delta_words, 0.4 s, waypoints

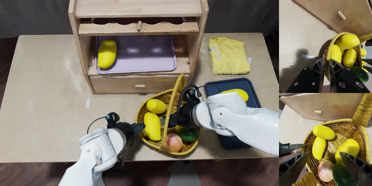R 125 747 231, -44 87 21, 86 35 36, 80. L 1 792 210, 41 79 45, 79 -56 24, 11. Camera 870, 1 91 41, 100 -1 0

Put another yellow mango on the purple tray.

R left 36 down 26 away 1 tipnear 4 cw 4 tipleft 6 open 1 L right 0 tipaway 0 close 11
